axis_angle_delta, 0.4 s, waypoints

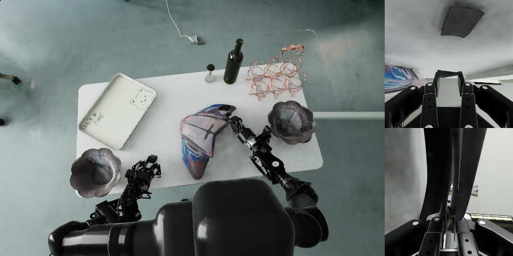R 480 -149 66, 86 46 -20, 19 6 98, 10. L 296 232 50, 78 -26 -57, 29 96 -4, 33. Camera 74 49 1166, 31 -1 -95, -8 -100 -1

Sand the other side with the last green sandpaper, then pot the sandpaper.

right position: -0.5 0.1 -1.0; rotation: -0.57 0.71 0.43 1.4; gripper: 0.0
left position: -0.1 1.5 -1.6; rotation: 0.72 0.65 0.23 3.4; gripper: 0.0
